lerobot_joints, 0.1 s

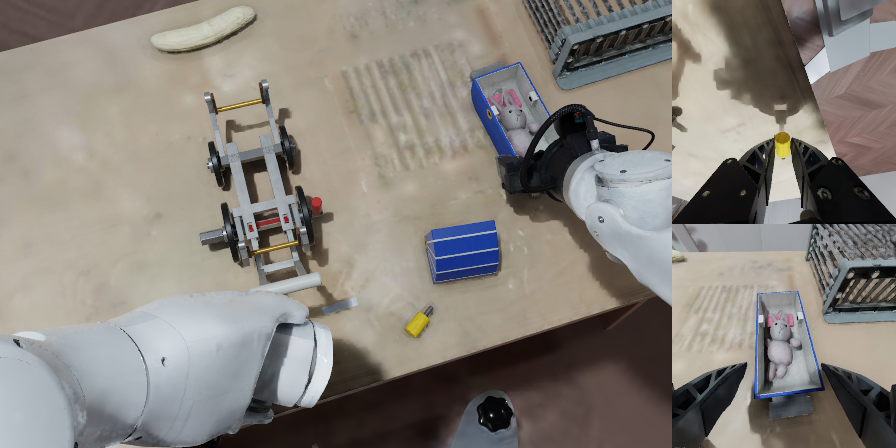R joints -42 -32 17 -80 90 25 -21, 556 -345 44, 64 1 -77, 1 -100 0, 88. L joints -19 -85 57 -100 -52 46 -29, 387 130 58, 17 34 -93, -92 40 -2, 17. Camera 175 26 1003, 35 -9 -93, -26 -97 0
{"right_j1.pos": -41.8, "right_j2.pos": -31.7, "right_j3.pos": 17.3, "right_j4.pos": -79.9, "right_j5.pos": 89.5, "right_j6.pos": 24.8, "right_j7.pos": -21.4, "right_grip.pos": 99, "left_j1.pos": -18.9, "left_j2.pos": -84.7, "left_j3.pos": 57.3, "left_j4.pos": -99.8, "left_j5.pos": -52.2, "left_j6.pos": 46.1, "left_j7.pos": -29.3, "left_grip.pos": 19}

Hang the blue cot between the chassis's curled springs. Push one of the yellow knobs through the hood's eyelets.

{"right_j1.pos": -40.3, "right_j2.pos": -28.7, "right_j3.pos": 18.2, "right_j4.pos": -84.1, "right_j5.pos": 91.2, "right_j6.pos": 28.7, "right_j7.pos": -22.3, "right_grip.pos": 100, "left_j1.pos": -20.1, "left_j2.pos": -75.3, "left_j3.pos": 56.6, "left_j4.pos": -102.8, "left_j5.pos": -55.6, "left_j6.pos": 45.6, "left_j7.pos": -26.1, "left_grip.pos": 2}
